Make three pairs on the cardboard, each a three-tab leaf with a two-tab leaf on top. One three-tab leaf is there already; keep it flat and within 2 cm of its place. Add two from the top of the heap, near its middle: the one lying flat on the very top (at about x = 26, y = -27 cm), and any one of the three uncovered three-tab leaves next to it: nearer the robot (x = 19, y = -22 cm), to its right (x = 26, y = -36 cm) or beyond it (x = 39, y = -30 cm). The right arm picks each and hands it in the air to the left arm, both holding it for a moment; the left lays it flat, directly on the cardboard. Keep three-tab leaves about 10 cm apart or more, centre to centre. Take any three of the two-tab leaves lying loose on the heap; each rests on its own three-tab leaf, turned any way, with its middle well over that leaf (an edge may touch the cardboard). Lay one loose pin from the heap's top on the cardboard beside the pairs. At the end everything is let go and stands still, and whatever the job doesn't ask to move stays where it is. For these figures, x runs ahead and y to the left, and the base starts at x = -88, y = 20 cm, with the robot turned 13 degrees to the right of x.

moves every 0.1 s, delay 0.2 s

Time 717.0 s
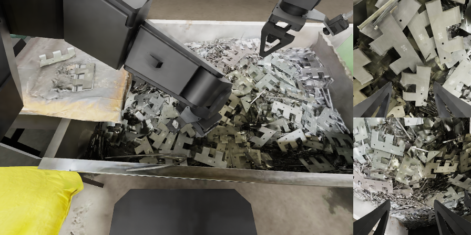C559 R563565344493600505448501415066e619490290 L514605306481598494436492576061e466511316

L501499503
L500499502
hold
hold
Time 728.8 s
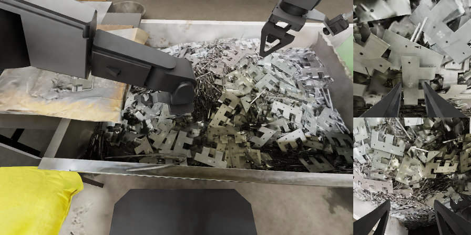C559 R563565344493600505448501415066e619490290 L504611323493599508483491598033e441521315

L499502500
L500502500
L500502500
L500502499
L499502499
L500500500
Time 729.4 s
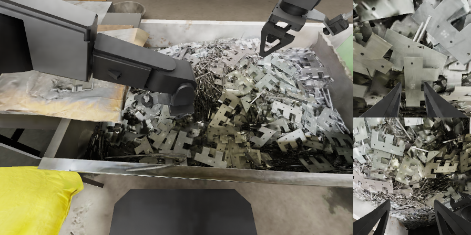C559 R563565344493600505448501415066e619490290 L504611323493599507483492598033e440523314

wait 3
L500500500500500500485
L500500500500500500485
L500500499500500500491
L500499501500500500494
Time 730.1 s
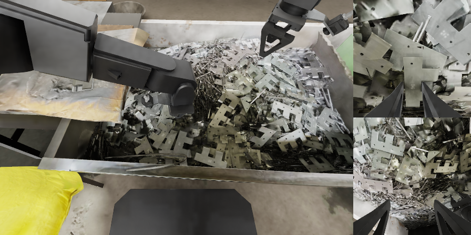C559 R563565344493600505448501415066e619490290 L504611322493600507483492598026e440523314

L500499501500500500494
L500499501501500500494
L500489500500500500504
L500479500
L501465500
L502454500501500498500
L502446497500499497490
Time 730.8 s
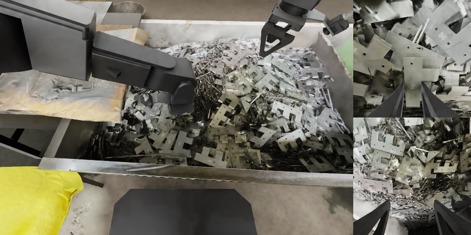C559 R563565344493600505448501415066e619490290 L504610323492599506482492598025e440523314

L498443495499498498490e490451494
L486439501500497497490e482442489
L474437507502498499490
L460448507499496499490
